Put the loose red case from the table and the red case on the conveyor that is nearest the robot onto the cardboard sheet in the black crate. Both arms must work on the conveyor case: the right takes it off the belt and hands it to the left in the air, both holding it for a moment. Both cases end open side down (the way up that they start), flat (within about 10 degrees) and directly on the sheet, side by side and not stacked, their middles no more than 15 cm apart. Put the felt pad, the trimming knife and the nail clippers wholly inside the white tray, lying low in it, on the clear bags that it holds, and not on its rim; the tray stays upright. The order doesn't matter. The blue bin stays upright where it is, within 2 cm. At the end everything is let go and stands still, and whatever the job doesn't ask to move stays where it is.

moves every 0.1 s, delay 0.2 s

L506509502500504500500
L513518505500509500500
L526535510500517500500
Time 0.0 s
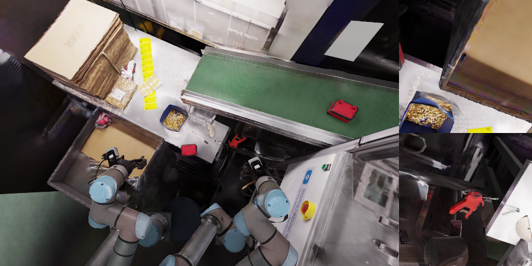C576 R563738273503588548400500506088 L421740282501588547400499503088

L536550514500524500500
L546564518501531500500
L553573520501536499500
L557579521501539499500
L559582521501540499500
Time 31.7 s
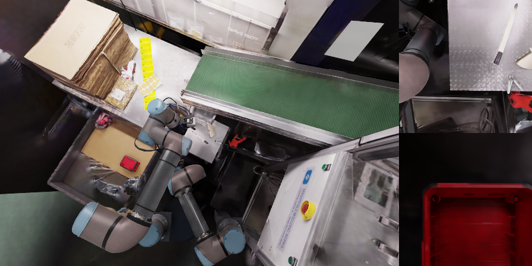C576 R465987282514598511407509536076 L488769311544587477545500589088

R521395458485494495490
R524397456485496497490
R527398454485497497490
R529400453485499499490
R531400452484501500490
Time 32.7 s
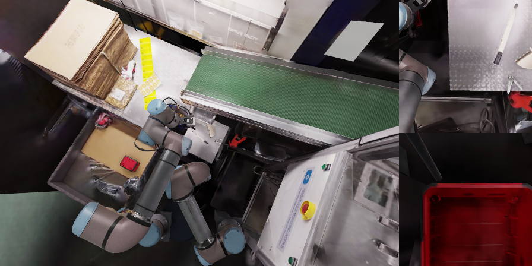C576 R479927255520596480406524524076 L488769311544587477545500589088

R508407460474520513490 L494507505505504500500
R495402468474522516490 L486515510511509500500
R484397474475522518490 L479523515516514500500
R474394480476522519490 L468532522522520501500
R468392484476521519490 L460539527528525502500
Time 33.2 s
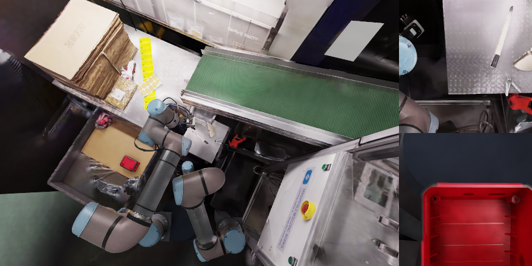C576 R483900242504589454408521534076 L486770313544588479548497588088

R467390492478520518490 L453545530533531503500
R467389498479520517490 L447549531537536504500
R474390514482520515490 L445549529540541504500
R481392526484520513490 L445549526541544505500
R494400544489520512490 L450544519543547504500
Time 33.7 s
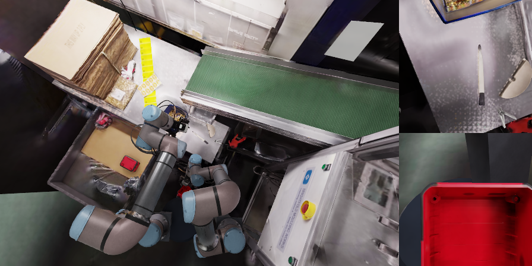C576 R474868238476573436414514549076 L475782321539592495569474567088

R505407558492520510490 L456540512544549503500
R518417570496520509490 L468532502545551500500
R527425578499520507490 L478525493546553497500
R535431582501520506490 L491513481547554494500
R541434584502520506490 L501504471548555491500
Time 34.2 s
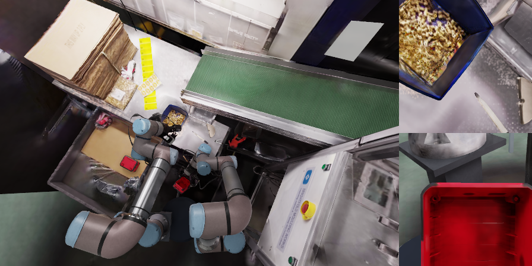C576 R472839251454561435424511564076 L461795326540590517590458511088

R545435583503520506490 L513491461549553489500
R547434582503520506490 L522481455550552488500
R547430579503521506490 L531471451550547487500
R546426576503521507490 L537464449548544487500
R541420571501522509490 L541460451544538487500
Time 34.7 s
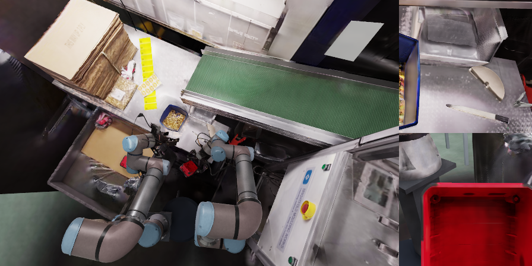C576 R484820276438559448439506579076 L462796318562573530572462442088

R537414566500523511490 L542459454540533488500
R528414559498523512490 L541463464531525491500
R520415553497522513490 L540467473524519493500
R513427544496519512490 L537473485516512495500
R508439536496516511490 L534478493509507497500
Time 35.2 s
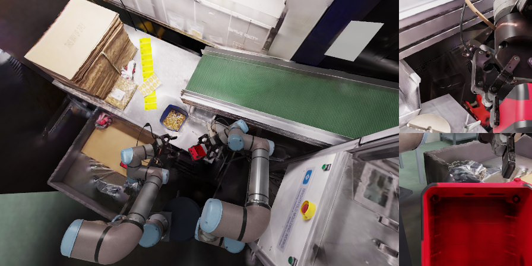C576 R495796297423552464458501591076 L474785305582550529540488409088

R505458524497511508490 L527484498505504498500
R503473515498507505490 L522488501502502499500
R502485508499504503490 L514491502
R501493504 L509494502
R501496502 L505496501
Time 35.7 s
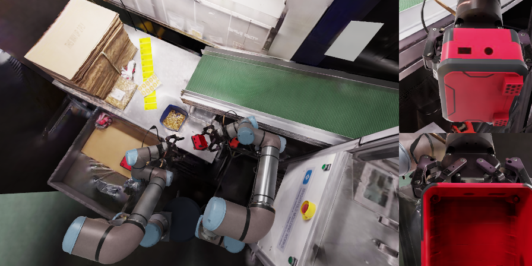C576 R498780306413543475472501596076 L483779302585544527532497405088

R501498501 L502498501
L501498501
hold
hold
hold
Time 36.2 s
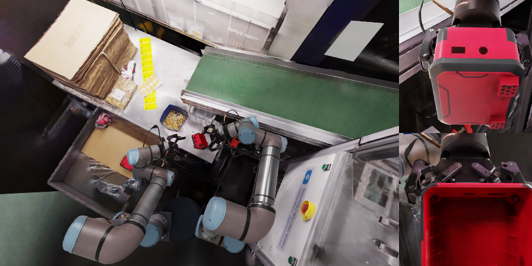C576 R498779307412542476474501596076 L485778302586544527531497405088

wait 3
L510496502
L520491505500500502500
L530487508
L537483511
L536484511
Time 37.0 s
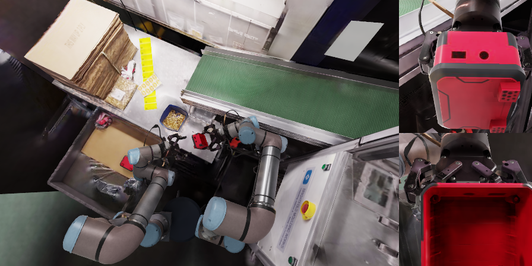C576 R498779307413542476474500596076 L487777303585544527531497405088

L534485511
L530487510
L527489509
L520493507
L513496504
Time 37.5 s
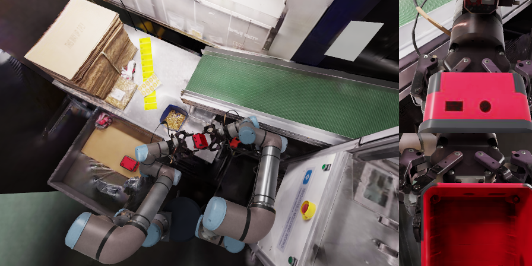C576 R498779307413542476474500596076 L497772306585545527531498405088

L507498502500500500460
L503499501500500500460
L501500500500500500460
hold
L500501500500500500460
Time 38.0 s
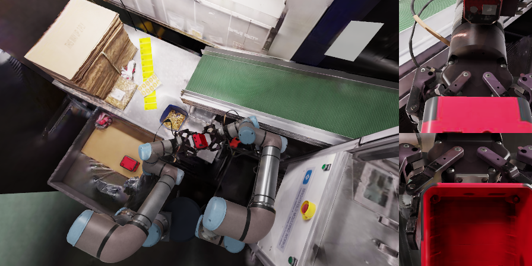C576 R498779307413542476474500596076 L500770307585545527531498405084

L500501500500500500460
L500501500500500500460
hold
R500500500500500500514
R500500500500500500512
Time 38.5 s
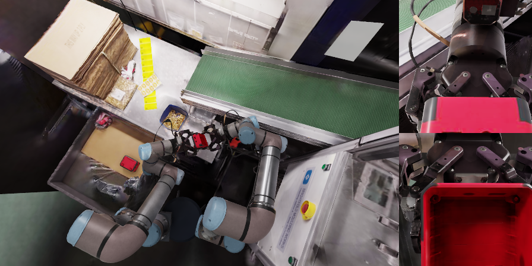C576 R498779307413542476474500596076 L500770307585545527531498405080

R500500500500500500512
R500500500500500500512
R506499502501499499512 L490505497
R511498505502498498500 L479509494
R513504508505494493500 L459513503494493502490
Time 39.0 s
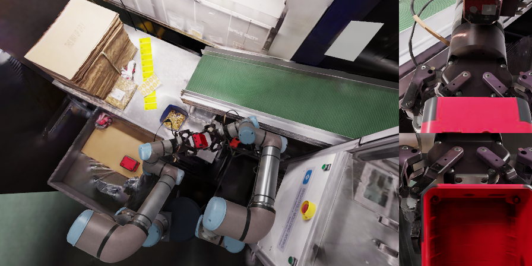C576 R498779307413542476474500596088 L501770307585545527531498405080

R514510511509490489500 L443516512489485504490
R514519513513485483500 L428515529482475506490
R513526515516481479500 L419515542477466508490
R513530517518478477500 L413514552473461509490
R514533519519477475500 L409512557471457509490
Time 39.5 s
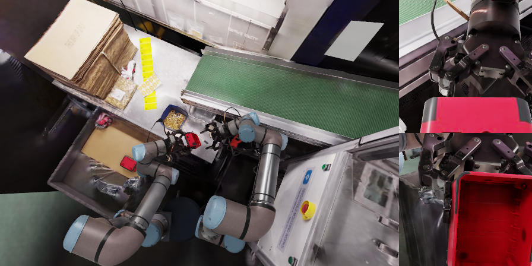C576 R501780309418551472466497594088 L488774310580550532541492409080

R514534520520476474500 L406513554470456509490
R514534520521476474500 L404514550469455509490
R514534521521476474495 L401515541468455508490
R514534521522476475495 L399516533467455508490
R514534522523476476493 L397518522466455507490
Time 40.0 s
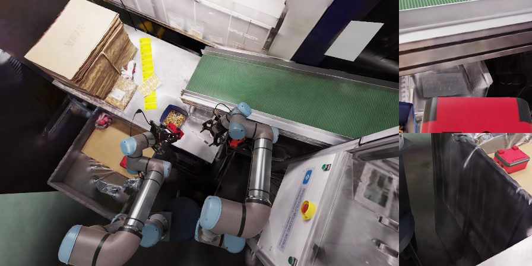C576 R505790314442575468443491582088 L462778327558569544576474441080

R514534522524476477490 L396519514465456506490
R514534522526476478495 L398522503463457505490
R514533522527476479500 L402524496462458503490
R513533522528476481500 L410528486460461500490
R513533522529476482500 L418531479459462497490
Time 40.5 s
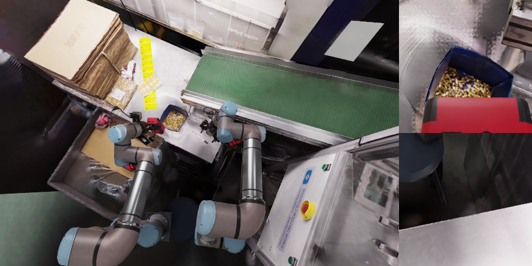C576 R509801320470593478423490562081 L431784334532587537594468492080

R513532522530476484500 L428534472457465494490
R513532522531476486500 L436535467456466491490
R512531521532476488500 L447535464456468487490
R512531521532476490500 L455533464456468484490
R511530521533476492495 L465531465456469481490
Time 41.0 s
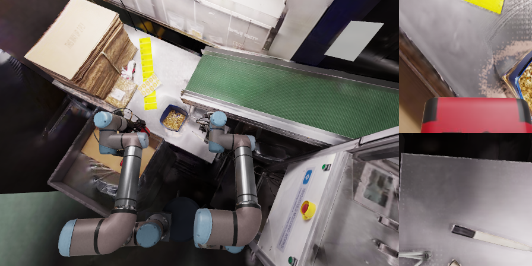C576 R513811327490599502408490538081 L407794328526596507587473541080

R511530520533476493495 L473528467457470479490
R512529520533476494494 L480532469458471477490
R511530520533476495490 L484536470458471475490
R511530519533476495495 L488555475465475478490
R511530518533476495500 L491573481472480482490
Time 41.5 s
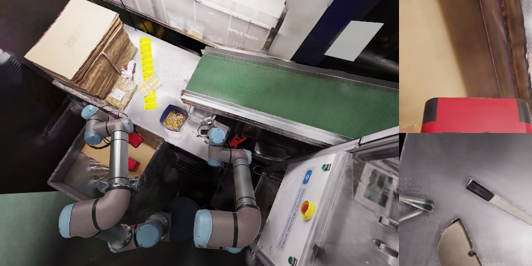C576 R516820333494594534401490510077 L397803318547585477564486576080

R510527516530478496500 L494585488481486488490
R509525515527480496500 L497592493489492493490
R507520511522483497500 L499582495494495496490
R506516509518486497500 L500571496497498498490
R504511506512491498500 L500553497
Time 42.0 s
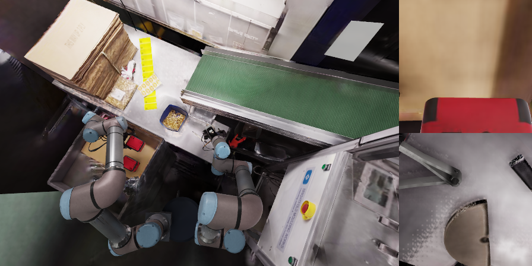C576 R519829339486579560401495484073 L394824313565568466547499588080

R503507504508494498500 L500540498
R502504502504497499500 L500526498499499499514
R502503501 L500516499500499500508
R501502500 L500509499500499500508
L500505499500500500508
